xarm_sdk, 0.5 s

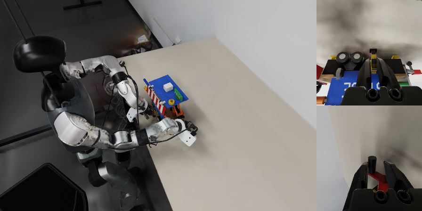R 456 -160 50, 77 6 -63, -63 -8 -77, 26. L 321 -1 38, 51 6 -86, -10 100 1, 9. Camera 117 -545 792, 26 58 -77, 92 -40 0
right.set_servo_cartesian([455.7, -160.5, 50.0, -129.2, -1.6, -84.6])
right.set_gripper_position(267)
left.set_servo_cartesian([320.7, -0.7, 37.9, 179.6, 31.0, -174.6])
left.set_gripper_position(95)

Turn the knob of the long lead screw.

right.set_servo_cartesian([430.0, -163.2, 72.8, -128.6, -1.5, -84.7])
right.set_gripper_position(281)
left.set_servo_cartesian([286.8, -3.7, 38.1, 179.4, 30.9, -175.1])
left.set_gripper_position(0)
